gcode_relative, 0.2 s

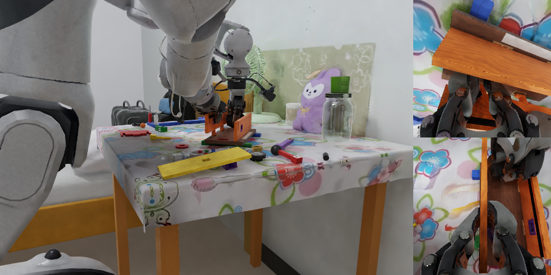R 391 27 81, 60 63 -49, 73 -69 1, 8. L 480 59 40, 0 0 -100, -34 -94 0, 0. Camera -22 -813 207, 41 89 -20, 91 -42 0

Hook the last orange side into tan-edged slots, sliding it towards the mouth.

T1 G91 G1 X-0.1 Y0.1 Z-2.5 A0.0 B0.0 C0.5 S0.0
